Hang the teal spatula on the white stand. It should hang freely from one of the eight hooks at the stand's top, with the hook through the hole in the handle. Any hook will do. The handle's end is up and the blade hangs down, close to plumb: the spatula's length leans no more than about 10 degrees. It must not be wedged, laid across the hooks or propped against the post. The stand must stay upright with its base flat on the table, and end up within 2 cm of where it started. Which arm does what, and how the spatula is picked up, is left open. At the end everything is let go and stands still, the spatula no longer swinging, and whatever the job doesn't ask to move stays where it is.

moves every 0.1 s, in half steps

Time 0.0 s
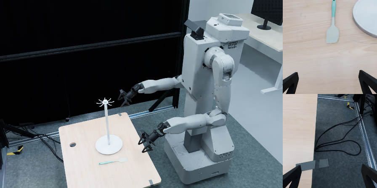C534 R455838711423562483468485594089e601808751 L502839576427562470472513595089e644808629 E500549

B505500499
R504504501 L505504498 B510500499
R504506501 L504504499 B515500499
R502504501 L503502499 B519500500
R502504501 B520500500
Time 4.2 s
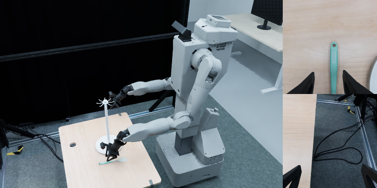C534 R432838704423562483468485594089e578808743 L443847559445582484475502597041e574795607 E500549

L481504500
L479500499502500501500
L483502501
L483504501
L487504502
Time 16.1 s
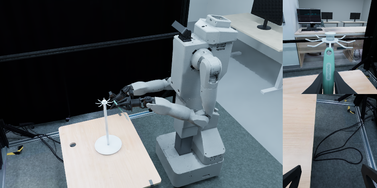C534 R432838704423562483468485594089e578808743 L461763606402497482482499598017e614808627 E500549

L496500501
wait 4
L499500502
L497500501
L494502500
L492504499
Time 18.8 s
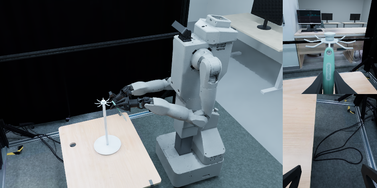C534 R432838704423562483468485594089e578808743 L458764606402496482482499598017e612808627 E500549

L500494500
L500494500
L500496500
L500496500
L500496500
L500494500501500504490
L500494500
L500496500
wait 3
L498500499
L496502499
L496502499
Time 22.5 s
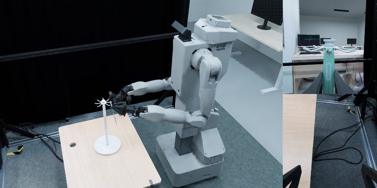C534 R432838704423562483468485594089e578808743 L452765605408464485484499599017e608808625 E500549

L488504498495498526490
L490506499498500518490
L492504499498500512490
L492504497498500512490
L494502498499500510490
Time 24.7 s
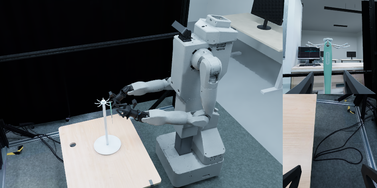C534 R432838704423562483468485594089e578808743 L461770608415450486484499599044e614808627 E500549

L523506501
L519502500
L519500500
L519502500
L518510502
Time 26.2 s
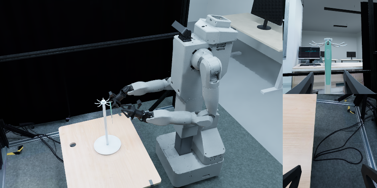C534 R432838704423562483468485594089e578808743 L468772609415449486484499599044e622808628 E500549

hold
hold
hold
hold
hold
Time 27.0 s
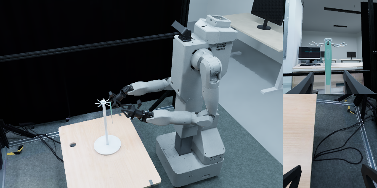C534 R432838704423562483468485594089e578808743 L468771609415449486484499599044e622808628 E500549

done
